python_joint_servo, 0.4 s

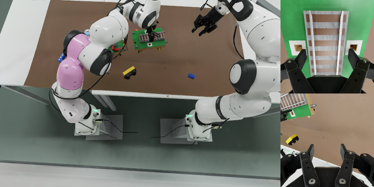R joints -4 -7 1 -115 26 95 -8, 468 -304 242, -19 45 -87, -3 -89 -45, 58. L joints -59 27 19 -91 -7 120 -139, 540 -20 85, 3 0 -100, 97 23 3, 82. Camera -195 18 1042, 30 1 -95, 5 -100 1
right.servo_j([-0.067, -0.119, 0.020, -2.011, 0.459, 1.653, -0.138])
right.gripper.move(0.058)
left.servo_j([-1.030, 0.476, 0.325, -1.591, -0.120, 2.089, -2.420])
left.gripper.move(0.082)

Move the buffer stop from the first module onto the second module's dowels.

right.servo_j([-0.003, -0.157, 0.111, -2.080, 0.434, 1.793, -0.038])
left.servo_j([-1.034, 0.438, 0.330, -1.558, -0.106, 2.009, -2.427])
